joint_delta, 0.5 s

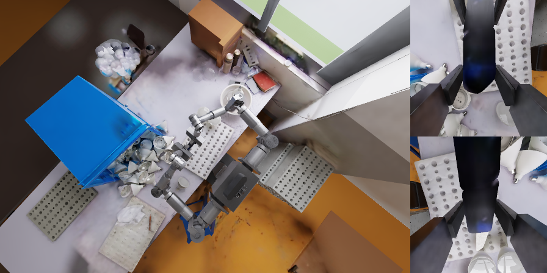R joints 1 82 25 -79 91 98 -18, 428 -46 257, 0 29 -96, 100 -1 0, 37. L joints -4 94 -29 -82 -91 102 2, 428 34 277, 1 -29 -96, -100 -1 0, 37. Camera 288 -30 1511, 7 -8 -99, -76 -65 0

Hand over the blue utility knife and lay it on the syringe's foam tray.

R500500500501500500498523 L500500500500500500500463
